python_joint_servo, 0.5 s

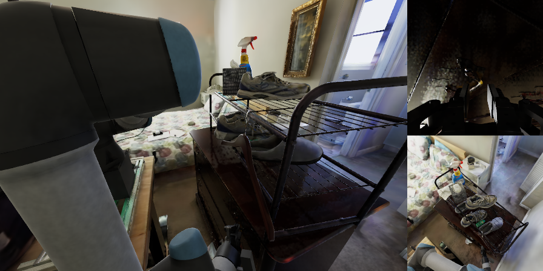R joints -250 -22 102 -120 -35 -77, 456 -275 -109, 61 70 -37, 4 -49 -87, 22. Camera 283 -555 442, 21 88 -43, 97 -26 -5
arm.servo_j([-4.363, -0.383, 1.781, -2.086, -0.618, -1.339])
arm.gripper.move(0.022)

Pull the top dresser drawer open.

arm.servo_j([-4.361, -0.383, 1.780, -2.089, -0.617, -1.337])
arm.gripper.move(0.010)
